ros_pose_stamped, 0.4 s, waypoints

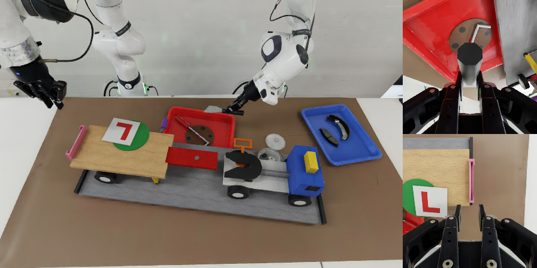R 540 -478 387, 0 -1 -100, -15 -99 1, 28. L 390 86 190, -4 -59 -81, 84 -46 30, 20. Camera 1029 -78 907, -58 5 -81, 4 100 3
right_pose: {position: {x: 0.5397, y: -0.4783, z: 0.3872}, orientation: {x: 0.997, y: -0.076, z: -0.001, w: 0.003}}
right_gripper: {position: 0.0279}
left_pose: {position: {x: 0.3899, y: 0.0856, z: 0.1899}, orientation: {x: 0.840, y: 0.447, z: -0.161, w: 0.263}}
left_gripper: {position: 0.0202}

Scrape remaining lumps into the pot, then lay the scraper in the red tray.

right_pose: {position: {x: 0.5398, y: -0.4784, z: 0.3873}, orientation: {x: 0.997, y: -0.076, z: -0.001, w: 0.003}}
right_gripper: {position: 0.0276}
left_pose: {position: {x: 0.3529, y: 0.0664, z: 0.1411}, orientation: {x: 0.768, y: 0.539, z: -0.217, w: 0.268}}
left_gripper: {position: 0.0003}
